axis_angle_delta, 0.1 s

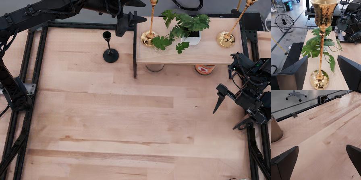R -50 -295 135, -66 53 -54, 62 79 2, 79. L 235 5 314, 10 -91 -41, -99 -11 0, 49. Camera -263 0 999, 33 2 -94, 5 -100 0

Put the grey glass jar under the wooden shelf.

right position: -2.6 -0.4 -1.2; rotation: 0.05 0.14 0.99 9.9; gripper: 8.0
left position: -0.1 0.7 0.1; rotation: 0.64 -0.54 -0.54 0.3; gripper: 5.0
